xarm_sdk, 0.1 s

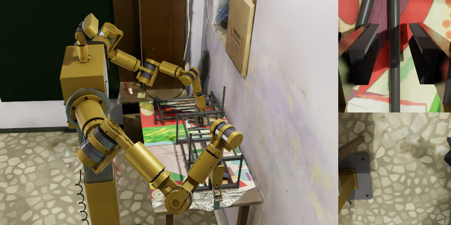R 441 -464 268, 3 2 -100, -2 -100 -2, 91. L 596 391 40, 22 4 -97, 20 -98 1, 27. Camera 122 -1490 1426, 11 82 -56, 99 -13 0
right.set_servo_cartesian([440.9, -463.6, 268.2, -178.8, -1.5, -1.2])
right.set_gripper_position(850)
left.set_servo_cartesian([595.6, 391.1, 39.8, 179.6, -13.0, 11.7])
left.set_gripper_position(252)

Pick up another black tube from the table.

right.set_servo_cartesian([440.7, -464.0, 268.1, -178.9, -1.5, -1.2])
left.set_servo_cartesian([600.0, 386.7, 16.7, 179.7, -12.9, 11.1])
left.set_gripper_position(264)
